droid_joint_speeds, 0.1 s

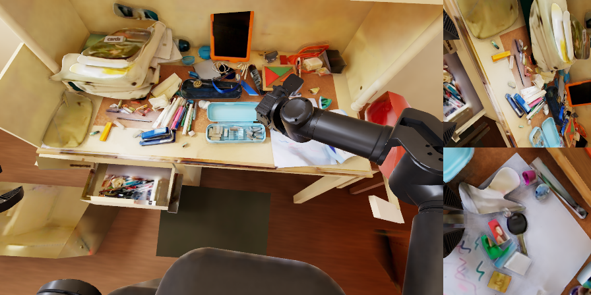R joints 91 -153 -73 -83 -161 -10 -71, 569 -145 17, 27 -21 -94, -61 -79 0, 22. L joints 26 34 73 -122 4 50 -97, 262 539 201, 69 -43 -59, -50 -86 4, 94. Camera 148 19 714, 41 3 -91, 7 -100 0

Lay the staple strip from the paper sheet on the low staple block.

[0.00, 0.00, 0.00, 0.01, 0.01, 0.00, 0.00, 0.78, 0.00, 0.00, 0.00, 0.00, 0.00, 0.00, 0.00, 0.00]
